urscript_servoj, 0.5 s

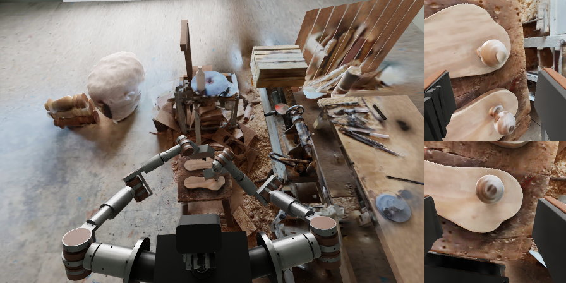R joints -48 97 59 -92 5 119 33, 443 -74 132, 28 -2 -96, 20 -98 8, 57. L joints -143 -95 144 -64 -46 71 -57, 562 -33 130, 11 -48 -87, -14 -88 46, 50. Camera -109 -28 1308, 56 -2 -83, -4 -100 0
servoj([-0.8398, 1.6970, 1.0367, -1.6009, 0.0929, 2.0715, 0.5738]) # right
rq_move(52) # right
servoj([-2.4937, -1.6634, 2.5194, -1.1143, -0.8079, 1.2393, -0.9997]) # left
rq_move(77) # left

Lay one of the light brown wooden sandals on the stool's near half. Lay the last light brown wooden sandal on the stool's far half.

servoj([-0.8323, 1.6853, 1.0272, -1.5966, 0.1196, 2.0664, 0.5905]) # right
rq_move(50) # right
servoj([-2.4937, -1.6634, 2.5194, -1.1116, -0.8083, 1.2393, -0.9997]) # left
rq_move(75) # left
